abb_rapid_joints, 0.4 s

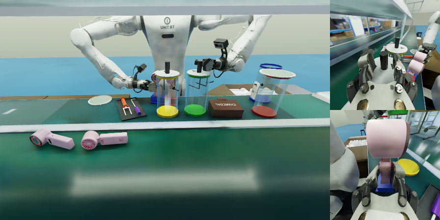R joints -25 -22 -42 -114 -58 5 -46, 175 -69 106, 24 97 -3, 97 -24 0, 30. L joints 153 8 -106 -122 40 -3 56, 300 165 272, 50 -86 14, -86 -50 0, 50. Camera 1059 6 441, -87 -2 -50, -2 100 -1
T_ROB_R: MoveAbsJ [-25.2,-22.3,-41.7,-113.8,-57.7,5.1,-46.1], vmax, fine, tool0;
T_ROB_R: g_MoveTo 29.7;
T_ROB_L: MoveAbsJ [153.2,7.7,-105.9,-122.4,40.4,-3.4,56.3], vmax, fine, tool0;
T_ROB_L: g_MoveTo 49.9;

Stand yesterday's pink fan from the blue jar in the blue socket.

T_ROB_R: MoveAbsJ [-26.3,-23.8,-41.6,-111.8,-57.2,5.6,-47.1], vmax, fine, tool0;
T_ROB_R: g_MoveTo 0.0;
T_ROB_L: MoveAbsJ [150.4,0.5,-104.2,-121.7,45.1,-8.3,54.8], vmax, fine, tool0;
T_ROB_L: g_MoveTo 50.4;
